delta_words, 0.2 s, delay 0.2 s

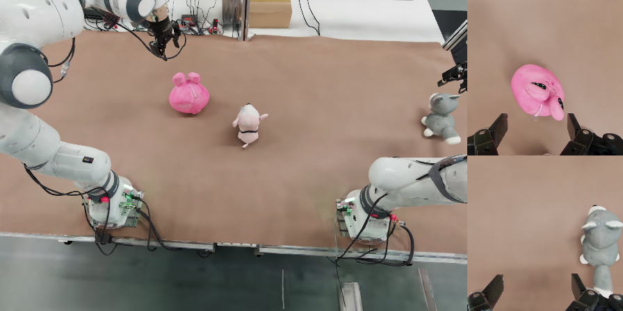R 833 737 628, -5 98 17, 100 6 -5, 83. L -247 738 793, 6 100 5, 54 -8 84, 72. Camera 1064, 1 91 41, 100 -1 0

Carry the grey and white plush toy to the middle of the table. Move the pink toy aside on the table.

R right 36 down 27 near 27 tipaway 4 tipleft 1 L right 37 down 36 away 3 tipaway 2 ccw 11 close 1
